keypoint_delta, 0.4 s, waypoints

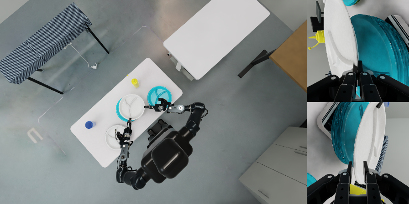R -78 1285 64, -87 49 8, -49 -87 3, 23. L -228 1299 -54, 8 53 84, -5 85 -53, 4. Camera 1461, 0 100 9, 100 0 0

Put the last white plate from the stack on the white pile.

R595521498505501522510513527 L481501397464497501460505497
